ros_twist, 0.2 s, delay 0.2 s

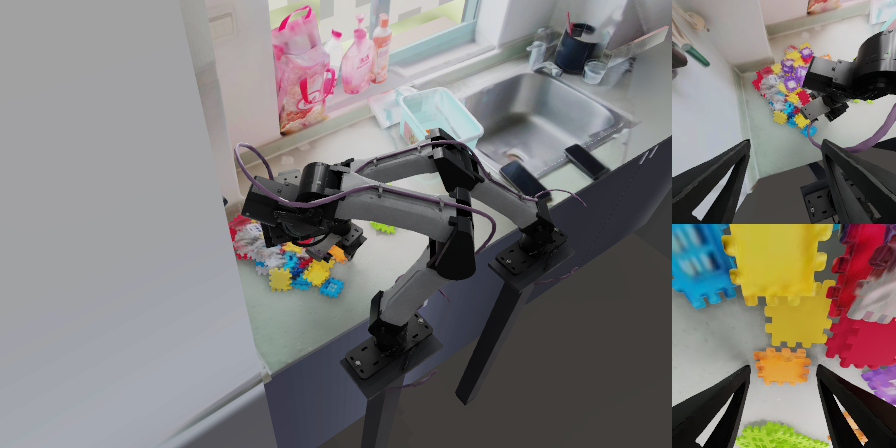R 289 157 18, 1 -1 -100, 96 27 1, 67. L 219 328 297, 58 -18 -79, -30 -95 0, 72. Camera -376 655 1093, 52 -38 -76, -58 -81 1

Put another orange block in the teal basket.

right_twist: {linear: {x: -0.003, y: 0.002, z: -0.001}, angular: {x: 0.00, y: 0.00, z: 0.00}}
right_gripper: {position: 0.068}
left_twist: {linear: {x: 0.000, y: 0.000, z: 0.000}, angular: {x: 0.00, y: 0.00, z: 0.00}}
left_gripper: {position: 0.072}
